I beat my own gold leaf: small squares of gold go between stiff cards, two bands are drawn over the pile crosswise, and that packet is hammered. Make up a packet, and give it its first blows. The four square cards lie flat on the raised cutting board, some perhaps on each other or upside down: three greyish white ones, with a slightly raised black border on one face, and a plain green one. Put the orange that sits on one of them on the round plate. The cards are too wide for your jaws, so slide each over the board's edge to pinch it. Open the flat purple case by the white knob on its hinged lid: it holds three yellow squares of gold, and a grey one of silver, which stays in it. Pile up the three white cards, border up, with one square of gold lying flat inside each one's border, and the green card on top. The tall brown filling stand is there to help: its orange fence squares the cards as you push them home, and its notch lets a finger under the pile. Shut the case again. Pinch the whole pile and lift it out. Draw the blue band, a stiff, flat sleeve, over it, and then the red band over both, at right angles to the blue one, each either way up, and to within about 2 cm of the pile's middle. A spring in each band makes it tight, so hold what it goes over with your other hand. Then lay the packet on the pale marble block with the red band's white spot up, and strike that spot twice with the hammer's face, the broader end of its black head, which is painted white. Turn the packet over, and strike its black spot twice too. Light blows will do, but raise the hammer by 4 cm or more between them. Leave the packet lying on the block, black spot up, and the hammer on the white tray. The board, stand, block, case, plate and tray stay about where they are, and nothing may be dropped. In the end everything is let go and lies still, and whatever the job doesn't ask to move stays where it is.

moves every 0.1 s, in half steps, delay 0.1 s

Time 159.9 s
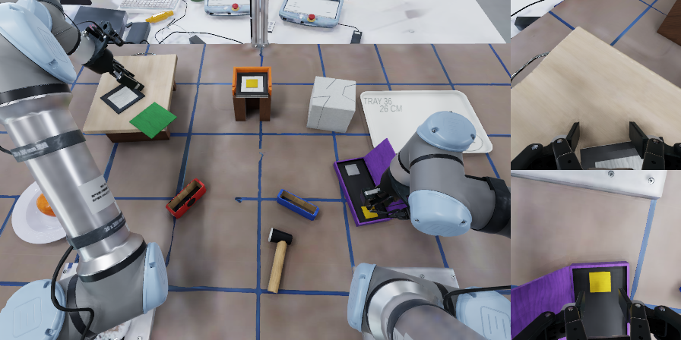C560 R580665318500600500401500483044 L405653420536589529564499423062

L479498483
L480496485
L482496487
L484496487
L484496489
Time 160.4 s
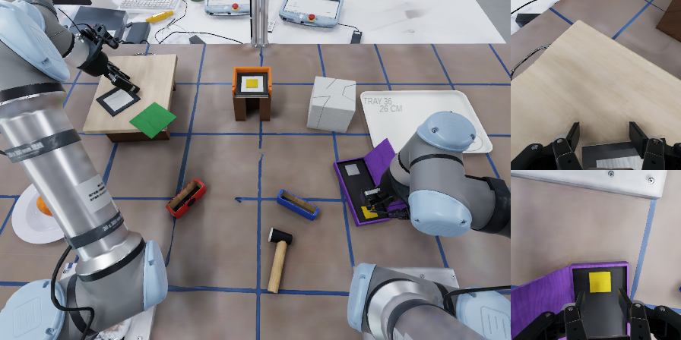C560 R580665318500600500401500483044 L402653418536589529564499423062

L486496490
L486496490
L488496492
L488498492
L490498494
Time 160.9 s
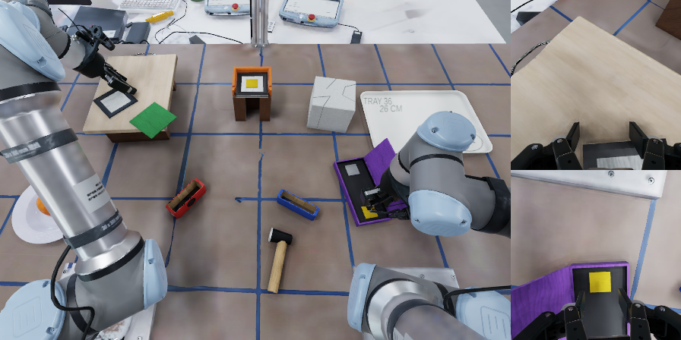C560 R580665318500600500401500483044 L401652416536588529564499423062

L492498494
L492496494
L492496494
L492496496
L492496496
